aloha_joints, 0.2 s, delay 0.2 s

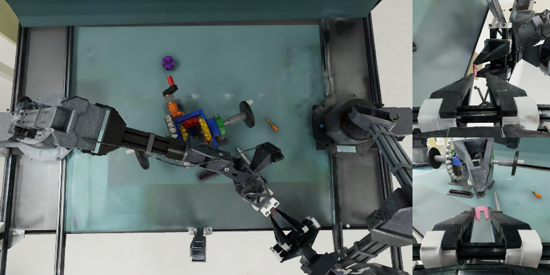R joints 74 48 3 -60 111 146, -271 -221 73, 79 61 -2, 61 -79 1, 21. L joints -13 48 -29 -51 29 -18, -240 -192 98, -55 -62 -55, -46 -32 83, 18. Camera -161 -10 797, 16 -2 -99, -2 -100 2
[-0.235, 0.834, -0.508, -0.894, 0.505, -0.316, 0.29, 1.287, 0.831, 0.054, -1.042, 1.942, 2.556, 0.35]

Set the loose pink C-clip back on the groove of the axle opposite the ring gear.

[-0.242, 0.883, -0.553, -0.872, 0.507, -0.341, 0.29, 1.287, 0.831, 0.054, -1.042, 1.941, 2.555, 0.23]
